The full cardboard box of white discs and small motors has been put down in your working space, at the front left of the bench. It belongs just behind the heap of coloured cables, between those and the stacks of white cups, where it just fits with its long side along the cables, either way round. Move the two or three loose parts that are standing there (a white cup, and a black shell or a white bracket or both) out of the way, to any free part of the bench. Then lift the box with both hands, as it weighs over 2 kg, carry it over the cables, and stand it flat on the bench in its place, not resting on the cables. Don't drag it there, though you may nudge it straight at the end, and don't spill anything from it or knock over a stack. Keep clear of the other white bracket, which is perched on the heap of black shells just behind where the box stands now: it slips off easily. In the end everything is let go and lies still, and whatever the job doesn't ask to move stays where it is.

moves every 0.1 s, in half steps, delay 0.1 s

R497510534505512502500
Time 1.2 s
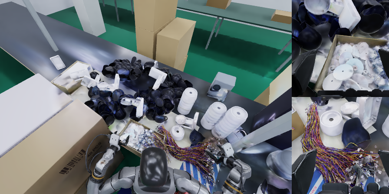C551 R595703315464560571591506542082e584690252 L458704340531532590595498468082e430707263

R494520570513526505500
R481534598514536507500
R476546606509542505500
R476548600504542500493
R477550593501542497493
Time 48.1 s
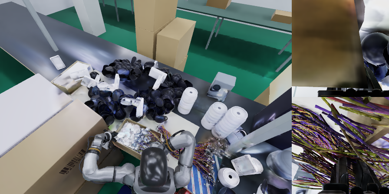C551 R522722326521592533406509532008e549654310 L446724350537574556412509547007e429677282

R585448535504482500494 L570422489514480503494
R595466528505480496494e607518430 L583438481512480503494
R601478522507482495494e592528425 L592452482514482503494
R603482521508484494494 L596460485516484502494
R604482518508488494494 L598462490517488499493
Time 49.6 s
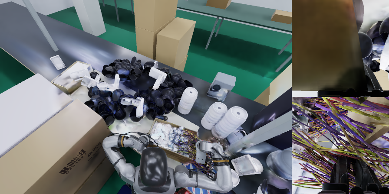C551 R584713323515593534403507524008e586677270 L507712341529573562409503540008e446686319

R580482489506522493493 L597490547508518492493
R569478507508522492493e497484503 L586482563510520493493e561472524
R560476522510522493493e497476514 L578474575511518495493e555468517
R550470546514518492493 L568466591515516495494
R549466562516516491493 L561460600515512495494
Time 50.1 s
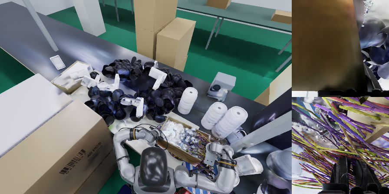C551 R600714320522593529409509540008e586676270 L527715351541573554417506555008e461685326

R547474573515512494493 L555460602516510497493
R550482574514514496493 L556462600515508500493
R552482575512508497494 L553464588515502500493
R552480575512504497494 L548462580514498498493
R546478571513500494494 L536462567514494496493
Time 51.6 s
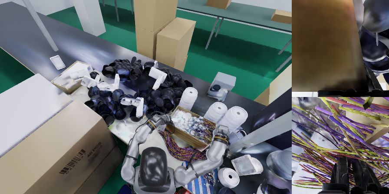C551 R616715341524592530411508546007e581667295 L545717376544573553419506559008e491680324

R505486511506500493494 L501474513510498498493
R503494503 L501486506
L501492502
L501494502
L501496502
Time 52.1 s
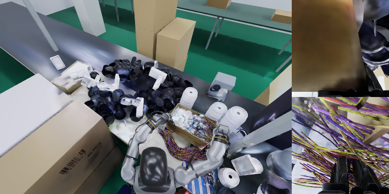C551 R617713343526590534411509546008e580666295 L545713377544570556419504558008e491679324

L501496502
hold
hold
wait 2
R502514506500498500493 L500510504502498499493
R503526512503498501493 L500522509504498498493
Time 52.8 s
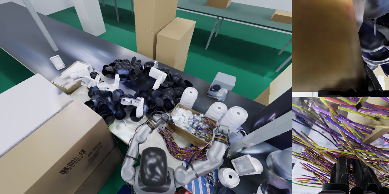C551 R617713344526590534411509545008e581667295 L545713377544570557419503558008e491679324

R504544520504496500493 L501538513506496498493
R504552524504494500493 L497550514506496498493
R506556528506494499493 L500554515506494498493
R506554530506494499493 L500554515506494499493
R507554525507496501493 L502554514504494498493
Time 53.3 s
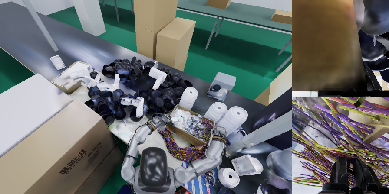C551 R618723348526589536410509542009e581671297 L545722380543568560417502556008e490685325

R510554522505498502493 L505558511
R508546514 L505554507
R507536510 L502548506
R506522504 L505536502
R505516502 L504530500
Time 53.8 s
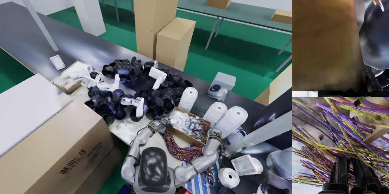C551 R618735352525589537408510539009e581677301 L545733382541567562416501554008e492691325

R504512500503504501492 L506528498498500496494
R504512498 L504528498
R502510495 L502524495
R501510493 L503518492
R503510492 L505516491
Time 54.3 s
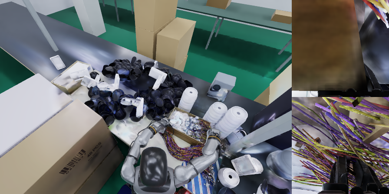C551 R619737353527588539409511539009e581678302 L545736383542565563416503554008e493694324

R503508492 L503516492
R503508492 L502516490
R502510490 L502516490
R502510490 L504516489
R500508491 L502516490
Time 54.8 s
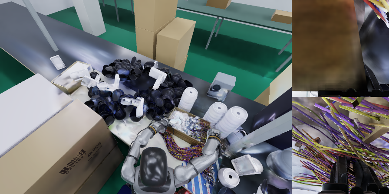C551 R619737353527588539409510540009e581678302 L545736383542565563416503554008e493694324

R500508491 L503514492
R500510491499502503517 L503514492496502502514
R500510491499502503517 L501514493496500502510
R497508488498500505512 L499520487493502503506
R488508492497498508500 L500524480489506505500
R491508495496498506500 L501524482490504502500
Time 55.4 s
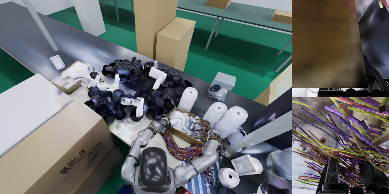C551 R620737353528587540409511541024e582678301 L546735384541562566415502552017e494694324

R497504497 L501518487492504501500
L500514489494502501500
R498484496499500498500 L496492491
R492466497500500496500 L491470495498500501500
R481444486 L491440484
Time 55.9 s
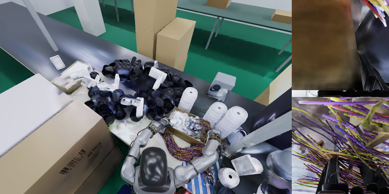C551 R619736352527588539409510541024e582677300 L544736383541565563415502553017e491693325

R474434474 L494410481
R463432459 L486398463505500496500
R454438448496494502500 L479398446
R451454452496494502500 L486418438502504495500
R451468462498492501500 L495436439502506495500
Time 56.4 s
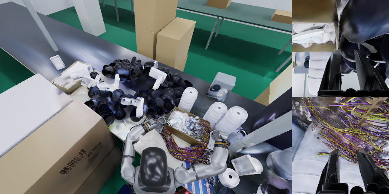C551 R616721343529587539410511543024e584670288 L537721377538566564414500551017e479686328

R466486482498494501500 L502458464502504495500
R476492500501494502500 L504470485503502492500
R486496508 L508478499503500492500
R489494509 L505478502503498492500
R491494508 L504480505503498492500
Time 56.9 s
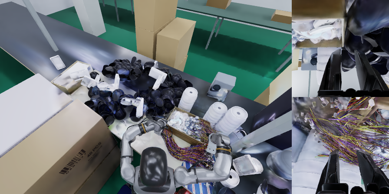C551 R612719338528588538410511542024e585670281 L537717371540566563416500554017e474685328

R491494508 L506480504503498492500
R492496508 L503484503
R495498504 L502490504
R497500503 L501494502
L501496502
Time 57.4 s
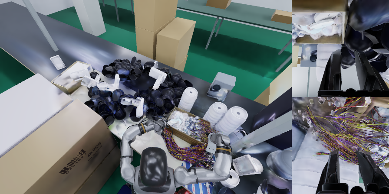C551 R611718339528588539409510541024e585670281 L537715371542565564415502553017e474685328

hold
hold
hold
hold
hold
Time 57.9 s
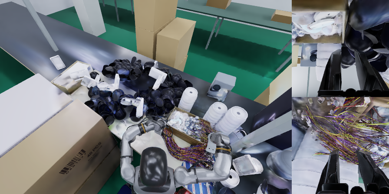C551 R610718339528588539409510541024e585670282 L537714371542564564415503553017e474685328

hold
hold
hold
hold
hold
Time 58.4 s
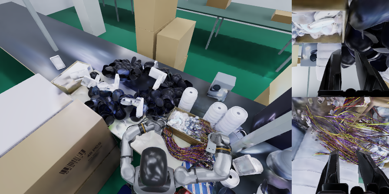C551 R611718339528588539409510541024e585670282 L537714371542564564415502553017e474684328

hold
hold
hold
hold
hold
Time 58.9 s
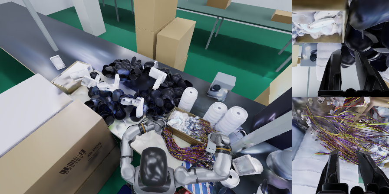C551 R610718339528588539409510541024e585670282 L537714371542564564415502553017e474684328

done
